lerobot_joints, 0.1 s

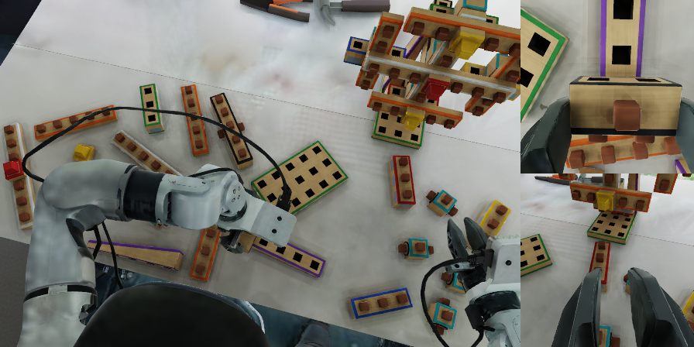R joints 23 -66 -21 -16 67 10 16, 296 -283 143, 91 28 -31, 30 -96 0, 21. L joints -86 41 -75 -20 -36 70 -48, 237 26 50, -5 -22 -97, -98 17 1, 63. Camera 90 -33 687, 37 9 -92, 24 -97 0
{"right_j1.pos": 22.9, "right_j2.pos": -66.2, "right_j3.pos": -21.1, "right_j4.pos": -15.8, "right_j5.pos": 66.7, "right_j6.pos": 10.2, "right_j7.pos": 16.0, "right_grip.pos": 26, "left_j1.pos": -86.4, "left_j2.pos": 41.5, "left_j3.pos": -75.2, "left_j4.pos": -20.1, "left_j5.pos": -35.8, "left_j6.pos": 69.5, "left_j7.pos": -47.9, "left_grip.pos": 77}

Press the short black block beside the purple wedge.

{"right_j1.pos": 22.9, "right_j2.pos": -66.2, "right_j3.pos": -21.1, "right_j4.pos": -15.8, "right_j5.pos": 66.7, "right_j6.pos": 10.2, "right_j7.pos": 16.0, "right_grip.pos": 25, "left_j1.pos": -85.3, "left_j2.pos": 41.5, "left_j3.pos": -76.0, "left_j4.pos": -19.8, "left_j5.pos": -35.8, "left_j6.pos": 69.9, "left_j7.pos": -47.7, "left_grip.pos": 68}
